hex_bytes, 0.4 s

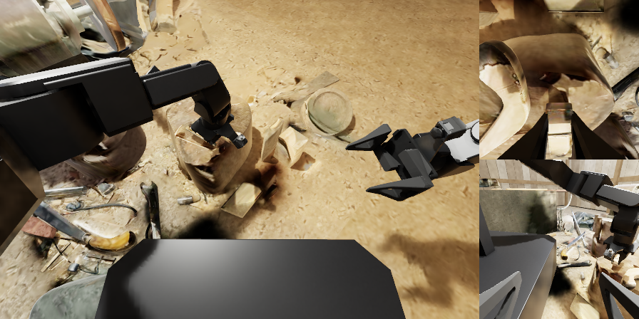R 226 341 183, -99 1 -16, -16 0 99, 85. L -76 517 369, -10 99 8, -62 0 -78, 23. Base. Camera 759, 0 87 50, 100 -1 0

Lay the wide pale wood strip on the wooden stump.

8008008008008008002757BD7CE97E7ED79482FFFF8008007FC
